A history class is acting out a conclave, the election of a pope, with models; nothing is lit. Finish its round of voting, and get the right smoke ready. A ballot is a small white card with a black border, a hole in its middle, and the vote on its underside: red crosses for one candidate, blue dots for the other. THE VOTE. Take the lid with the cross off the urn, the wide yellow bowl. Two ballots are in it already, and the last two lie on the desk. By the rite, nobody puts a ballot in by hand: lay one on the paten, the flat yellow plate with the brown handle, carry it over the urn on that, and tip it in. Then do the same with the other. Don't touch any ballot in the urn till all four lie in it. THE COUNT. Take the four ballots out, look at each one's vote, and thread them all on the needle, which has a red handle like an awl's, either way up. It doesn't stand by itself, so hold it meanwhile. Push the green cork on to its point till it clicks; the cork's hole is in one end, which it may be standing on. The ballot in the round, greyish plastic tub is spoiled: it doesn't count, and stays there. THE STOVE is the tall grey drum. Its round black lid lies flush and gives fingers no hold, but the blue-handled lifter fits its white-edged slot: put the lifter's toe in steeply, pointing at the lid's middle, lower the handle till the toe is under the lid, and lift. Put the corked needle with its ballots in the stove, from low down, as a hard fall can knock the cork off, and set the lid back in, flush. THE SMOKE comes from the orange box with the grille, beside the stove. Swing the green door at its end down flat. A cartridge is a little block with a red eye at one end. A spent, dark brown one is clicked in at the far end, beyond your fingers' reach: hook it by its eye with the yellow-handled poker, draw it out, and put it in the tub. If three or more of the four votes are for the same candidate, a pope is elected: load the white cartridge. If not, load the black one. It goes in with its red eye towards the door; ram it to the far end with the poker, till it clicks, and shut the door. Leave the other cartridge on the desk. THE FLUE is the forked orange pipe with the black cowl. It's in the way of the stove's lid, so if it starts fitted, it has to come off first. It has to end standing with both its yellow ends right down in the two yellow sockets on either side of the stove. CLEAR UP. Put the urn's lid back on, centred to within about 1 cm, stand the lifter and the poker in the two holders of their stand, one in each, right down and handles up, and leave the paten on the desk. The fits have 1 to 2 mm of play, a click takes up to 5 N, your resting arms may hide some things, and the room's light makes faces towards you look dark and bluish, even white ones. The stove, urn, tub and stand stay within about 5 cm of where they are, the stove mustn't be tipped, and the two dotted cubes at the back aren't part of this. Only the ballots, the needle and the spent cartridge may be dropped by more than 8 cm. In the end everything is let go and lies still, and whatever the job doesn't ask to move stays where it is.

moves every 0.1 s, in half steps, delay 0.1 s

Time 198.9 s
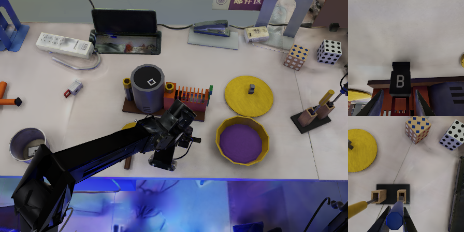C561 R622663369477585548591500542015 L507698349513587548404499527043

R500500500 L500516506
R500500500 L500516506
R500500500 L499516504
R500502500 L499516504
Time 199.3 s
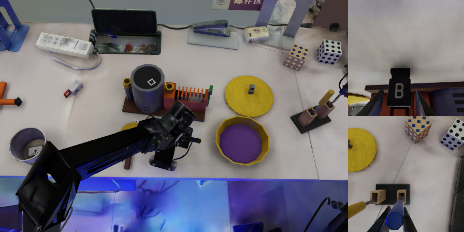C561 R622665368477585548591500542015 L508701350513587548404499527043

L499512504
R501496501 L500506503
R501494501
R503494500
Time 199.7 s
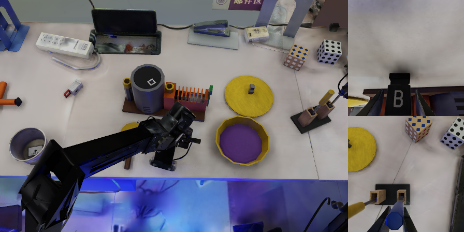C561 R622665368477585548591500542015 L508702351513587548404499527043

R501494501
R500494500
R500494500
hold
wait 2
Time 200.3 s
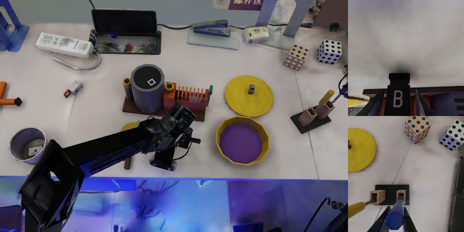C561 R622664369478584549591499542015 L508702351513587548404499527043

hold
R500520500 L499502499501498501460
R500538500 L499500499501498501460
R503532500 L497500500501498501470
R501526501 L497500500500498500475
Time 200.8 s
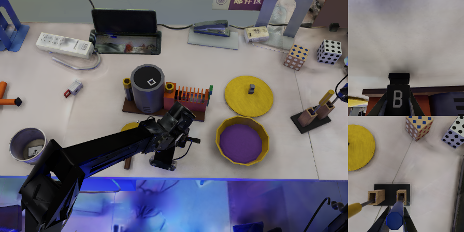C561 R622670368478584549591500542015 L507702351513587549404499527026

R501524501 L500500500500500500475
R500526500 L500500500500500500475
R501520501
R501514501
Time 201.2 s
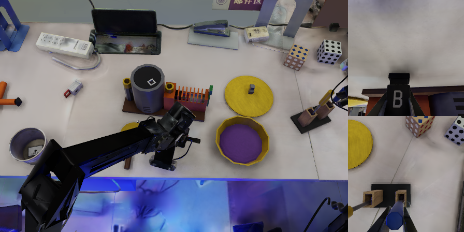C561 R622674368478584549591500542015 L507702351512587549404499527026

R501512501
R500514500
R500516500
R500514500
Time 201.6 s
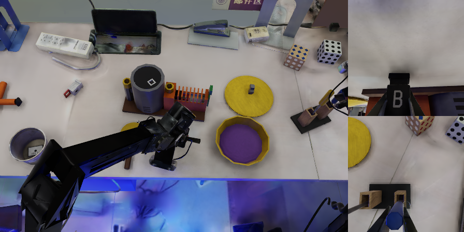C561 R622677368478584549591500542015 L507702351513587549404499527026

R501508501
hold
hold
hold
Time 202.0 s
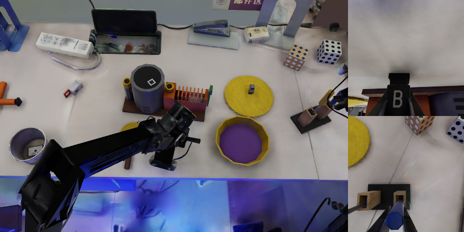C561 R622677368478584549591499542015 L507702351513587549404499527026

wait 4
R500502500497500500520 L500480497
R501502499497500500520 L500458497
R500502497499500501516 L500454497500494497490
L503456500502488493490
R503486492 L501478496502476487490
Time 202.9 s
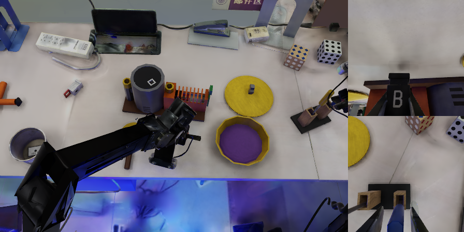C561 R622677368478584549591499542033 L507697351512586549403500524026

R506468483 L500488494500468483490
R507456479 L503492494502462479490
R506450477 L504492496502460476490
R500458480508498503500 L504492499503460475490
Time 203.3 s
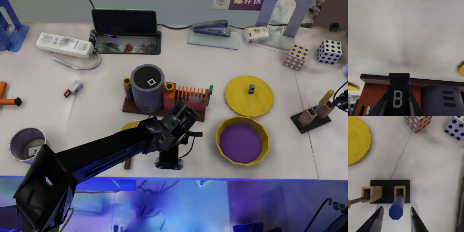C561 R624672365478585548591500541033 L507697349510585551400509503026

R495466480513498504500 L504490499505460473490
R485478481524498510500 L504490499505460473490
R478484485532498513500 L506490497505460473490
R476482490539498515500 L504490499505460473490
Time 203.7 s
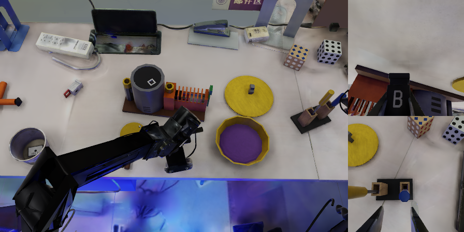C561 R622669360473578557591501541033 L508697348508583555405523480026

R478480491542498515500 L503490497506462472490
R479478493539498515500 L504490499505462470490
R482480493537498512500 L504488499505462470490
R482480493534498512500 L504488499506462469490
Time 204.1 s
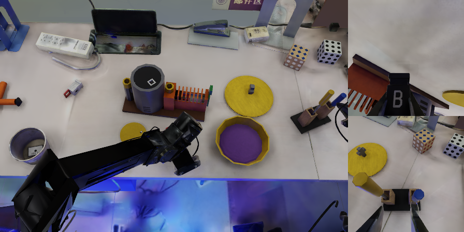C561 R618667357467561572591500541033 L508697347508581558416537460026

R482482493531498512500 L504490499506462469490
R485482493529498510500 L506490500506462469490
R486482494527498510500 L506490500506462469490
R486482494525498509500 L504490499506462469490
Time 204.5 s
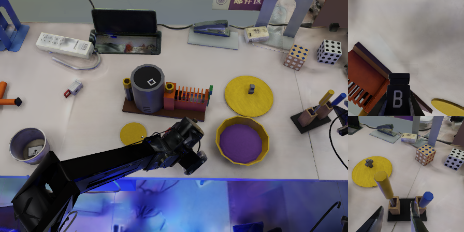C561 R615666355463546581591499541033 L508698346507578562434550444026

R489484494524500508500 L504490499505462468490
R489484494521500507500 L504488499506464466490
R490484496521498507500 L504488499506464466490
R490486496520498506500 L506488500506464466490
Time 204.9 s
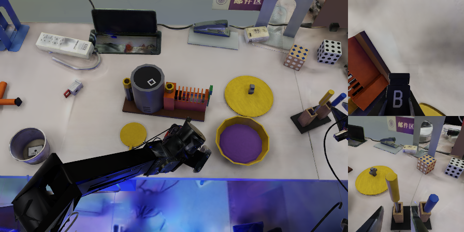C561 R613665354462534586591499541033 L508698345506575565457561433026

R492486494517498506500 L506488500506464466490
R494486497511500503500 L504490499508464465490
R499488499507500502500 L504490499508464465490
R500492500 L504488501508466465490
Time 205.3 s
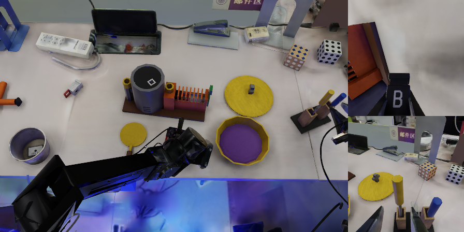C561 R612664353461527588591499541033 L509698344505573569483568429026

R500494500 L504488501508466465490
R499496499 L503488500508466465490
R499496499 L504488499508466465490
L504488499509466463490
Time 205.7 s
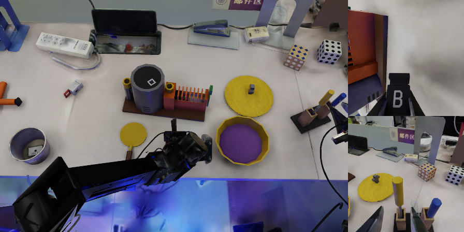C561 R612664353461526588591499541033 L509698343504570572510571430026

L506488500508466462490
L504488501508468462490
L503488500508468462490
L501488499508468462490
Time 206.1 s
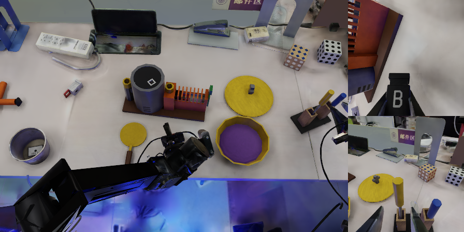C561 R612663353461526588591499541033 L509699342504566575537568437026

L504486499508468462490
L504486501509468461490
L503488500509468461490
L503490500509468461490
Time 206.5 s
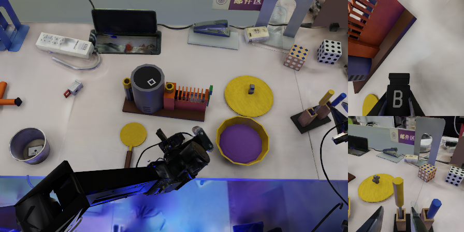C561 R612663353461526588591499541033 L509698342503563578561560449026

L503488500508470462490
L503490500508470462490
L501492499508470462490
L501492499509470461490
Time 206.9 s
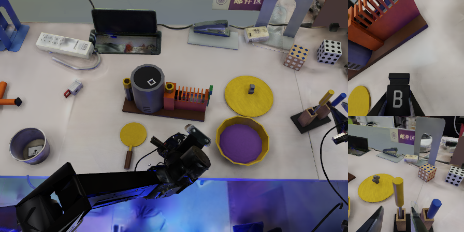C561 R612663353461526588591499541033 L510698341503560580581546463026

L501494499509470461490
L500494500509472461490
L501494499509472461490
L500494500509472461490
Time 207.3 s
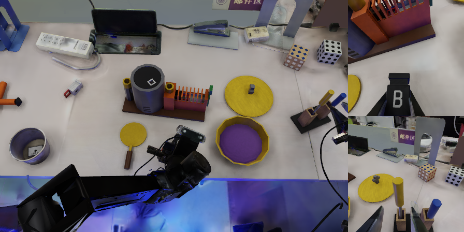C561 R612663353461526588591499541033 L510698340503556583594528479026

L501494499509472461490
L500496500508474465490
L500498500508478468490
L499508501506484477490
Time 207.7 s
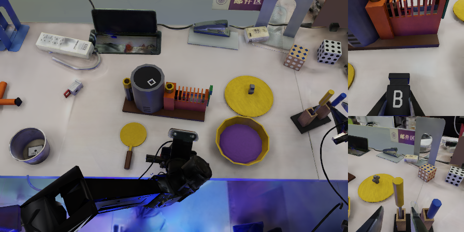C561 R612663353461526588591499541033 L510698339502552585599508493026

L499516501505490485490
L499518501503492492490
L501508501503494494490
L500504503504496496490
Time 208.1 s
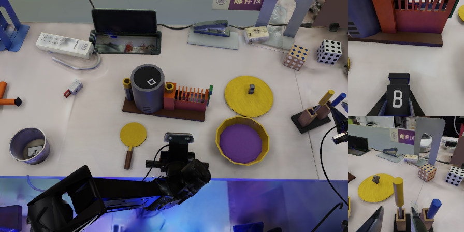C561 R612663353461526588591499541033 L510702339501552586600502498026

L501504504
L500508503
L500510503
L499510504
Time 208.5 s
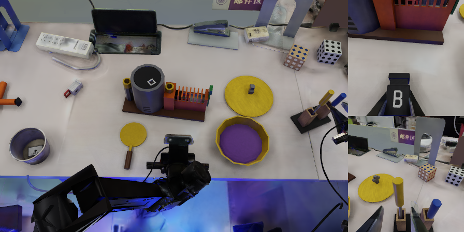C561 R612663353461526588591499541033 L510704339501551586600501498026

L499504504
hold
hold
L499496501
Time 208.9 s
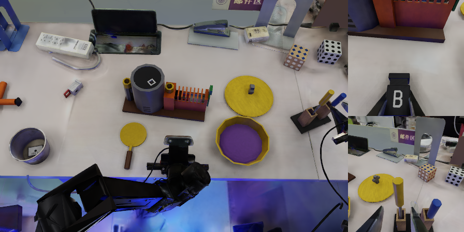C561 R612663353461526588591499541033 L510705339502551586600501498026

hold
hold
hold
hold
hold
